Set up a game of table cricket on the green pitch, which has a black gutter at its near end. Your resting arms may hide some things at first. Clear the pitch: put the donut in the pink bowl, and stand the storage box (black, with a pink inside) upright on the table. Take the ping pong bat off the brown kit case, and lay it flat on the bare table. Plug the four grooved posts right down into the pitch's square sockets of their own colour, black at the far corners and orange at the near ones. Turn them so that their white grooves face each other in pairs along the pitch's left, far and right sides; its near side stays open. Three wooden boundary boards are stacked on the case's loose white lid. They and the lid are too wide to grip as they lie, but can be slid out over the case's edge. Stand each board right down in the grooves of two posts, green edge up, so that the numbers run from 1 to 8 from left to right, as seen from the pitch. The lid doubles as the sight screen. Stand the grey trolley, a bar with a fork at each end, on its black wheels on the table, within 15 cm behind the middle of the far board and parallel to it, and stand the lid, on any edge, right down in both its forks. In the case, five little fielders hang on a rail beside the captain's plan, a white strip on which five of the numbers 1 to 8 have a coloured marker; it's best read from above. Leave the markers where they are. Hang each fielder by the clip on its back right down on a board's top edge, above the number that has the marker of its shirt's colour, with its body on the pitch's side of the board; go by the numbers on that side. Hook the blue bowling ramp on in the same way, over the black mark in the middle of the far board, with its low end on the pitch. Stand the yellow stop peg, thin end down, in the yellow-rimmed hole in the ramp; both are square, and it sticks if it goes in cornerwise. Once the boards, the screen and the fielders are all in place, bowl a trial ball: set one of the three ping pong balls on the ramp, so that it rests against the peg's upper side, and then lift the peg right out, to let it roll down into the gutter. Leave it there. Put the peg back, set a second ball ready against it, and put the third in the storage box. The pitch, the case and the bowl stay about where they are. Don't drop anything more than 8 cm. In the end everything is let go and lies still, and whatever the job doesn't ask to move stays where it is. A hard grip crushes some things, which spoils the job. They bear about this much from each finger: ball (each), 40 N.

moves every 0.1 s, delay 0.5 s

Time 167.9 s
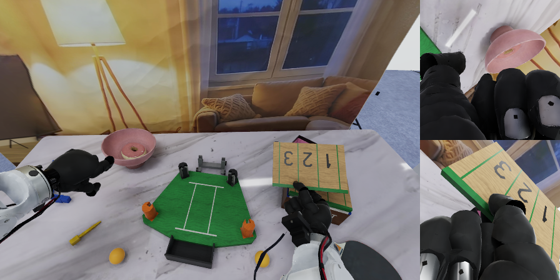C544 R554601315487458590479413456004e567593183 L425604322515596526512472595031e372543212

R491495502505497496500
R492495501504497497500
R492494502505497497500
R492494502505497497500
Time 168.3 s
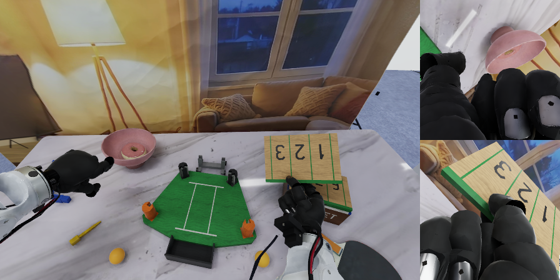C544 R549597317476448582475422443004e568593185 L425604322515596526512472595031e372543212

R493495502504497497500
R493495502504498497500
R493495502504498497500
R492495501504497498500
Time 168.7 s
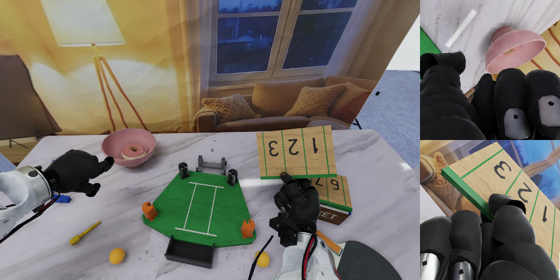C544 R546594317470444577473427437004e570594186 L425604322515596526512472595031e372543212

R495497500502498499500
R497499500
R498499500
R498499500
